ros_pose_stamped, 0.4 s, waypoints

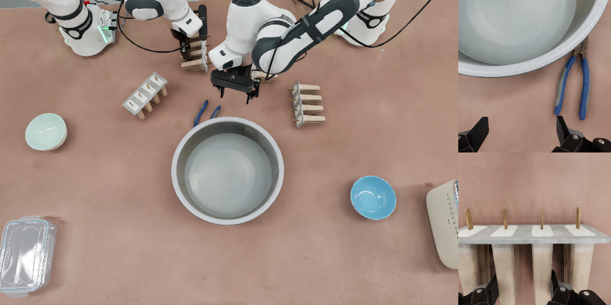R 75 -134 30, -1 6 -100, 100 4 -1, 61. L 324 34 107, 25 -11 -96, -30 -95 3, 84. Camera 830 29 1042, -32 -2 -95, 2 100 -3
right_pose: {position: {x: 0.0748, y: -0.1340, z: 0.0305}, orientation: {x: -0.692, y: -0.721, z: -0.015, w: 0.025}}
right_gripper: {position: 0.0609}
left_pose: {position: {x: 0.3241, y: 0.0342, z: 0.1066}, orientation: {x: 0.980, y: -0.148, z: 0.132, w: 0.034}}
left_gripper: {position: 0.0836}

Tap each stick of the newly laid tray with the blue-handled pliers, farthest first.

right_pose: {position: {x: 0.0756, y: -0.1471, z: 0.0255}, orientation: {x: -0.699, y: -0.714, z: -0.017, w: 0.024}}
right_gripper: {position: 0.0208}
left_pose: {position: {x: 0.3085, y: -0.0526, z: 0.0750}, orientation: {x: 0.950, y: -0.238, z: 0.194, w: 0.053}}
left_gripper: {position: 0.0837}
